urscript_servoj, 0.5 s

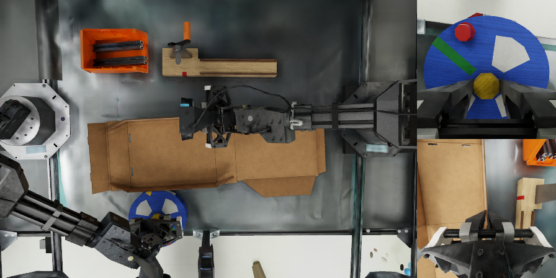R joints 0 19 19 -9 27 6, 11 9 46, 7 43 -90, 100 1 9, 2. L joints -39 21 8 2 61 42, -266 134 59, 0 -2 -100, -13 99 -2, 30. Camera -22 5 864, -3 -1 -100, 0 -100 1
servoj([0.0056, 0.3241, 0.3314, -0.1636, 0.4703, 0.1055]) # right
rq_move(243) # right
servoj([-0.6809, 0.3617, 0.1385, 0.0331, 1.0600, 0.7341]) # left
rq_move(114) # left

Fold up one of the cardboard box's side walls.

servoj([0.0079, 0.3340, 0.3344, -0.1635, 0.4735, 0.0960]) # right
rq_move(255) # right
servoj([-0.6867, 0.3719, 0.1350, 0.0272, 1.0640, 0.7304]) # left
rq_move(255) # left
